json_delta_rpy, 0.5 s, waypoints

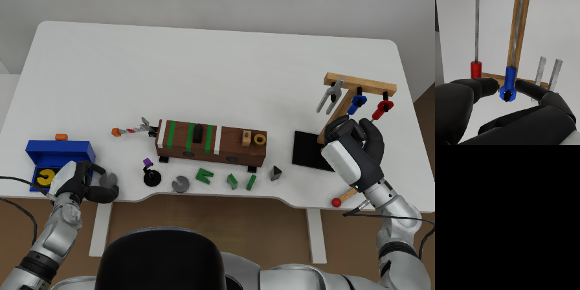R 347 -359 240, 94 -35 0, 35 93 -12, 22, tips -11 93 190, -11 130 193, -17 98 120, -37 101 116, -58 102 120. L 315 211 16, 34 -47 -81, 80 60 -1, 46, tips -6 73 201, -4 134 205, 5 92 125, 26 97 121, 46 100 126. Camera -22 -13 868, 45 -7 -89, -5 -100 5

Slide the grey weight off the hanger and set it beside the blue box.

{"right": {"position": {"x": 0.0, "y": 0.2, "z": -0.1}, "rotation": {"roll": 0.0, "pitch": -0.1, "yaw": 0.1}, "grip": 0.27, "thumb": {"thumb_x": 0.0, "thumb_y": 0.2, "thumb_z": -0.1}, "index": {"index_x": 0.2, "index_y": -0.9, "index_z": -0.5}}, "left": {"position": {"x": 1.1, "y": 2.1, "z": 1.6}, "rotation": {"roll": -0.1, "pitch": -0.2, "yaw": 0.4}, "grip": 0.56, "thumb": {"thumb_x": 0.0, "thumb_y": -1.1, "thumb_z": 0.3}, "index": {"index_x": 0.1, "index_y": 1.6, "index_z": 0.5}}}
